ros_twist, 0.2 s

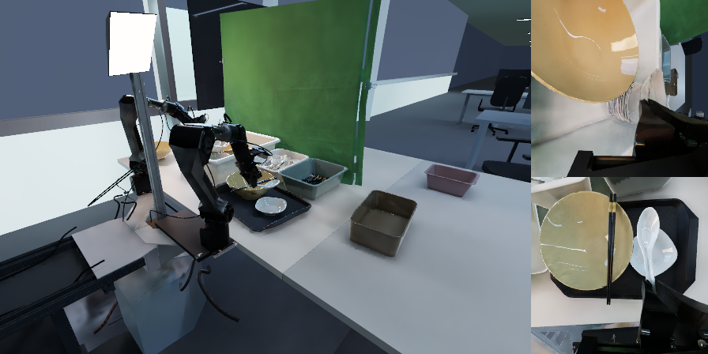R 215 -238 141, 33 -2 -94, -12 -99 -2, 14. L 342 242 196, 41 -62 -66, 2 -72 69, 3. Camera -410 -908 572, 66 63 -40, 70 -72 1

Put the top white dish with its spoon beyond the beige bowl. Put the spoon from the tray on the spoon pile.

right_twist: {linear: {x: 0.100, y: 0.046, z: 0.017}, angular: {x: -0.05, y: -0.08, z: 0.30}}
right_gripper: {position: 0.000}
left_twist: {linear: {x: 0.042, y: 0.135, z: 0.023}, angular: {x: 0.08, y: 0.10, z: 0.51}}
left_gripper: {position: 0.000}
